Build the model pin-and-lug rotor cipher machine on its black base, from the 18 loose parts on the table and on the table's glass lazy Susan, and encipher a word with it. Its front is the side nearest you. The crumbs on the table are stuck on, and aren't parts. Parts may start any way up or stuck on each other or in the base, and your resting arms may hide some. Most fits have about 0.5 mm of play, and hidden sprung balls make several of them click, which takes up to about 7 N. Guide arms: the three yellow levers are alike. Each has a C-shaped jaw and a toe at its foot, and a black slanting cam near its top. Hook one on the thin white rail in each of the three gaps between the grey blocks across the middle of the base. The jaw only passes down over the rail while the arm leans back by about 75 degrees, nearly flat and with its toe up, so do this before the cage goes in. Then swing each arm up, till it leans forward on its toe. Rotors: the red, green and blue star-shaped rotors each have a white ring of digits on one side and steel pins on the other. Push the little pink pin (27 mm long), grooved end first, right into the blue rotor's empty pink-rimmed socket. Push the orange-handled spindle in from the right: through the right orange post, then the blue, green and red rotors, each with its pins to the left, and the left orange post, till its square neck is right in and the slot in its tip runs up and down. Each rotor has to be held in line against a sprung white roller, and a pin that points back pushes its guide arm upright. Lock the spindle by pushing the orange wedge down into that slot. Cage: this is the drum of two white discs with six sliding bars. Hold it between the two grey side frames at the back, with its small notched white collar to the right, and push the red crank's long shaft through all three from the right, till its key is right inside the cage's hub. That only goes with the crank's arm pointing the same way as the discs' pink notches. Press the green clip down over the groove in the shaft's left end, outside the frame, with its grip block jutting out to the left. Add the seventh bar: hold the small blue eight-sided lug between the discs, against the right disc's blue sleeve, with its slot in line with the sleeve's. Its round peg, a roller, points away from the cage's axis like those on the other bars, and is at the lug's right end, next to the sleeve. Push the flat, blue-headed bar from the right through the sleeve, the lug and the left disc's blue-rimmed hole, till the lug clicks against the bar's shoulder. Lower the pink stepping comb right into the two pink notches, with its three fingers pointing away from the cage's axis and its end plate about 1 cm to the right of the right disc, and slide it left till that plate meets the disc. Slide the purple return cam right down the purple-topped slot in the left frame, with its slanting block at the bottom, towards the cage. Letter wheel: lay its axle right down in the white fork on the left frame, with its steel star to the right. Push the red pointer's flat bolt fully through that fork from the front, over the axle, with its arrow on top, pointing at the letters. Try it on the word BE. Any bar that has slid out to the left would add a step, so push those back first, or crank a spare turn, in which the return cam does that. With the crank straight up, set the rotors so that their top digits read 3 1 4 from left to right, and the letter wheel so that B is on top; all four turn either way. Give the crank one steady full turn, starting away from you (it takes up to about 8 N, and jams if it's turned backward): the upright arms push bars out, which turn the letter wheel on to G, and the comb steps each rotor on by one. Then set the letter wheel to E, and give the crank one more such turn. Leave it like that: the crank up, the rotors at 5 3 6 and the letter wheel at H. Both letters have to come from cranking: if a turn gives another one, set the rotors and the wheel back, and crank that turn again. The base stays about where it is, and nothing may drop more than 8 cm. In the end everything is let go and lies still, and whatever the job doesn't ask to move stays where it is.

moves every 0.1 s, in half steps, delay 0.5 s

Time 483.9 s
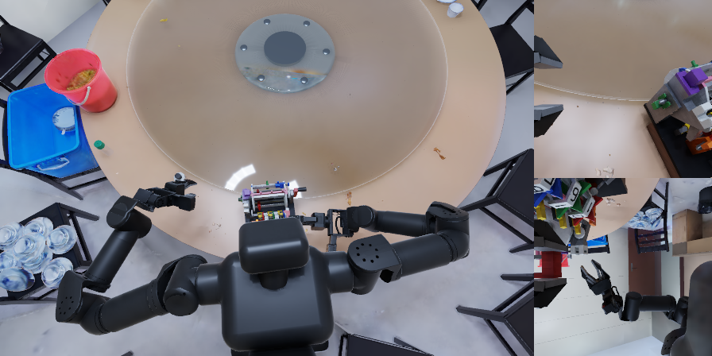C571 R517760299400500506500400501030e629701277 L424763334542582540485549414041e375707230

R438508494
R430506490
R454504491
R462504493
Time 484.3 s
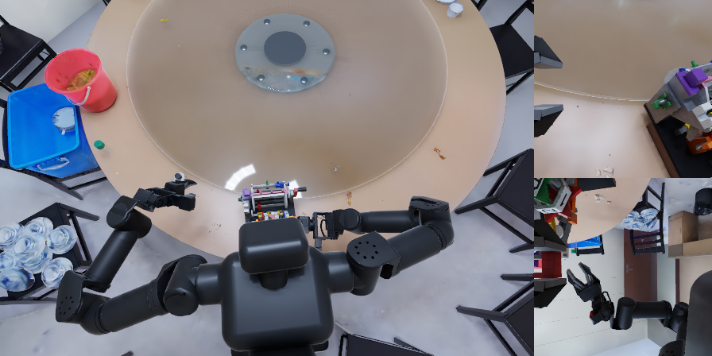C571 R504763296400501504499400501030e623708285 L424763334542582540485549414041e375707230

R462508497
R464504495
R472504497
R484502498
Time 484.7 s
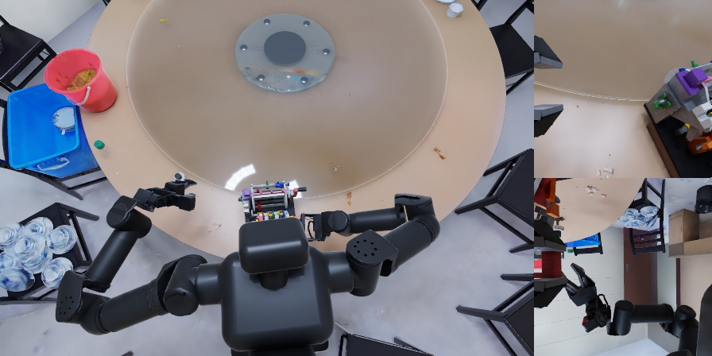C571 R492764295400500504500400501030e618716290 L424763334542582540485549414041e375707230

R486502498
R484504498
R484502496
R488502498
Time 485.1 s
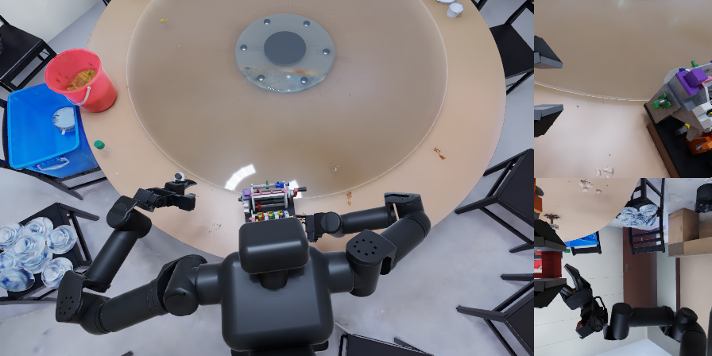C571 R485765294400500504500400501030e613720293 L424763334542582540485549414041e375707230

R490502500
R490502500
R488502498
R488502498
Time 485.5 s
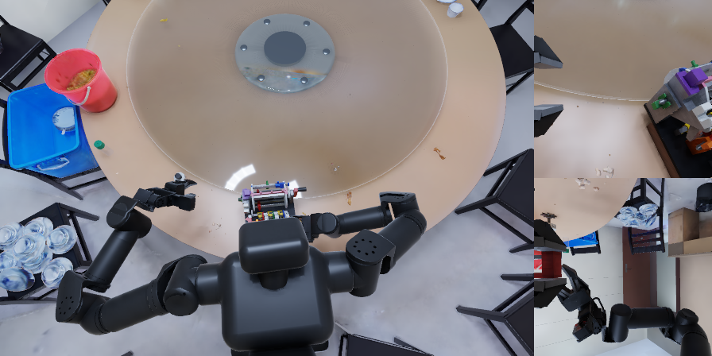C571 R482765294400500504500400501030e611722294 L424763334542582540485549414041e375707230

R494500500
hold
hold
hold
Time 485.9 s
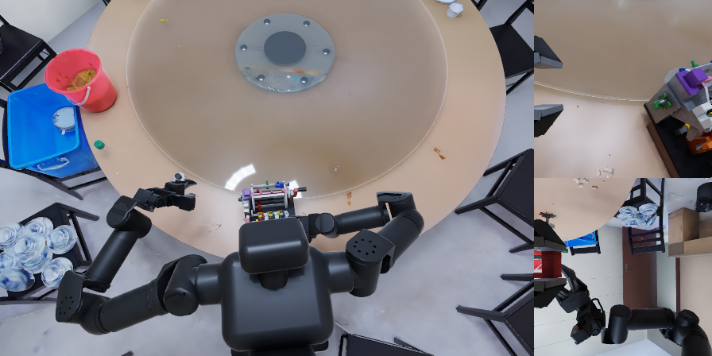C571 R480766294400500504500400501030e609723295 L424763334542582540485549414041e375707230

L495492518506494496511
L491486538512486490511
L486480554516476486508
L484478563518474483500
L489488536510484490500
